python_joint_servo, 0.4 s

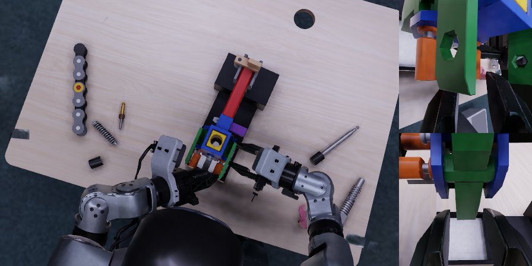R joints -43 -23 48 57 31 -42 60, 249 -13 120, 10 95 -29, 100 -9 2, 29. L joints 5 8 4 -39 -82 69 31, 190 18 170, 52 -64 -57, -8 -70 71, 22. Camera 112 11 1082, 16 5 -99, 32 -95 0
right.servo_j([-0.742, -0.405, 0.846, 1.001, 0.545, -0.738, 1.039])
right.gripper.move(0.029)
left.servo_j([0.079, 0.144, 0.070, -0.682, -1.428, 1.206, 0.536])
left.gripper.move(0.022)

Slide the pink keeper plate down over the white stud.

right.servo_j([-0.703, -0.555, 0.822, 0.890, 0.644, -0.545, 1.094])
right.gripper.move(0.028)
left.servo_j([0.200, 0.260, 0.290, -0.785, -1.626, 1.243, 0.539])
